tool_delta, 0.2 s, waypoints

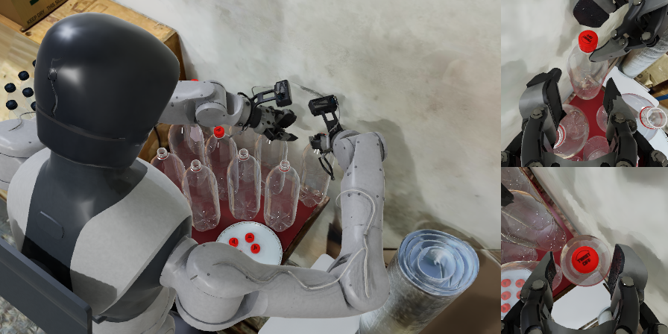R 197 1028 807, -23 67 70, 95 0 32, 61. L 113 1001 809, 86 50 6, 7 0 -100, 43. Camera 1356, 0 82 57, 100 0 0

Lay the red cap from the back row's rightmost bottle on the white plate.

R501500501500500500499 L501502500500500500501
